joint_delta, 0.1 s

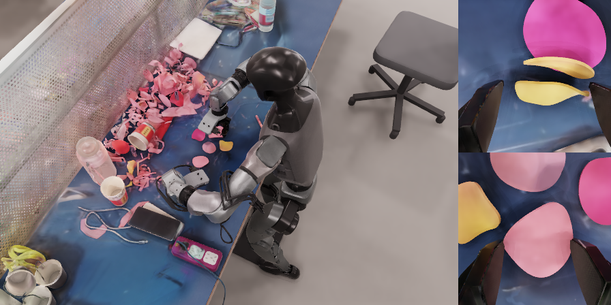R joints -80 -32 70 -3 32 74 40, 254 -43 19, 0 13 -99, 99 -14 -2, 51. L joints -42 81 -48 6 3 -22 -71, 207 240 19, -13 -18 -98, -84 54 2, 69. Camera -163 660 1158, 25 -48 -84, -89 -46 -1

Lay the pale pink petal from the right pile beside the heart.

R504504505504497499494513 L505497497502501498504477
